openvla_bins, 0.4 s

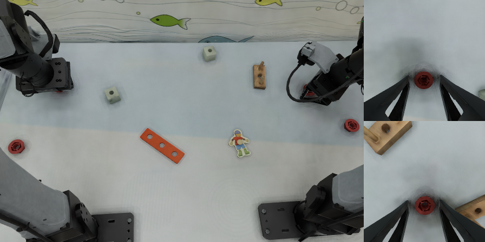R 329 -79 652, -22 23 95, 67 -67 32, 58. L -308 -88 634, -6 15 99, 99 -11 8, 59. Camera 574, 3 -40 -92

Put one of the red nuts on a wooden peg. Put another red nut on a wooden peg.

128 128 128 128 128 127 64 128 128 128 128 127 129 65
